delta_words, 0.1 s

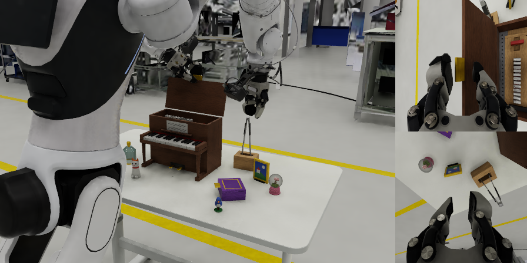R 187 326 1185, -4 100 6, -52 -7 85, 26. L -5 239 1399, 80 60 -5, -43 52 -74, 33. Camera 565, 0 31 95, 100 0 0

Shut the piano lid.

R right 11 down 14 near 5 cw 8 tipleft 3 open 1 L left 13 down 1 near 20 tipaway 3 tipright 1 open 1
